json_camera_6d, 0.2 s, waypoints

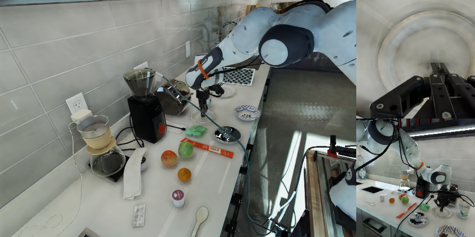R 146 -23 1063, 8 83 55, 12 54 -84, 8. Camera 593, -7 -84 -54
{"arm": {"position": [0.146, -0.023, 1.063], "rotation": [0.989, -0.130, 0.063, 0.123, 0.536, -0.835], "gripper": 0.008}}

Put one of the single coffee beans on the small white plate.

{"arm": {"position": [0.148, -0.023, 1.062], "rotation": [0.989, -0.132, 0.062, 0.124, 0.535, -0.836], "gripper": 0.000}}
